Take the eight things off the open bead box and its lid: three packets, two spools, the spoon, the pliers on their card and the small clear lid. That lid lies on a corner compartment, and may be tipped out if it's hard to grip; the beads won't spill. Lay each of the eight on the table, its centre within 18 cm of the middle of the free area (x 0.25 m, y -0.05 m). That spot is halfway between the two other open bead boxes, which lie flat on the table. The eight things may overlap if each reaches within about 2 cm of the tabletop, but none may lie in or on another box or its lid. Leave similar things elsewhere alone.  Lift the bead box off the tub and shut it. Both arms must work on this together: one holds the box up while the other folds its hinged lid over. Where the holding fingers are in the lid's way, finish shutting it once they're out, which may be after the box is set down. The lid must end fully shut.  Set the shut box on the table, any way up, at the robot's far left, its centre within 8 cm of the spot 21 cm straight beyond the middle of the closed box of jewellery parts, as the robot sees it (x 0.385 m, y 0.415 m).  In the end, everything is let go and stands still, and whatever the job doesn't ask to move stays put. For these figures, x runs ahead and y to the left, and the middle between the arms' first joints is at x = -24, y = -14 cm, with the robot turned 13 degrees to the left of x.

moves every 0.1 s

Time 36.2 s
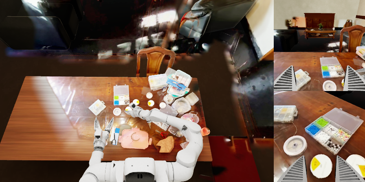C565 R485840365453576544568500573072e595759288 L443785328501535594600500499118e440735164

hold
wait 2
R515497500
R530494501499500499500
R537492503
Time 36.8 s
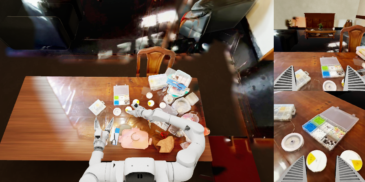C565 R492838365453577544568500573072e600757287 L443785328501535594600500499118e440735164

R523494503
R524495502500500499496
R530492501499499499500
R537491503
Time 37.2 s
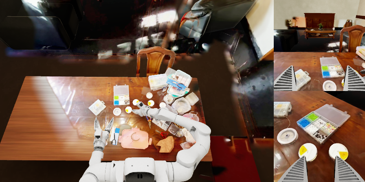C565 R503836366454578542568500574068e607753284 L443785328501535594600500499118e440735164

R524494503e512495492
R524495503500500498500e511496491
R530498497
R537495499499499498500
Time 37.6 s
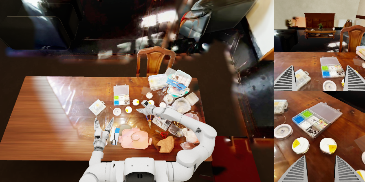C565 R514833366455579542567499574068e613749281 L443785328501535594600500499118e440735164

R524496501
R524494504500500499495
R530492502500499499495
R538491505
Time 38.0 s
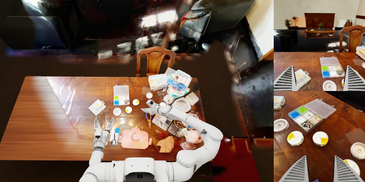C565 R525831367456580540567499575063e619744277 L443785328501535594600500499118e440735164

R524493504
R523492505500500499500
R528489505
R537488507500500498500e510490489
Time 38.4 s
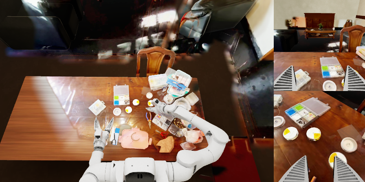C565 R536827369456580540566498575063e623739274 L443785328501535594600500499118e440735164

R524492506e505496493
R523499500
R528493504498499499500
R535486511
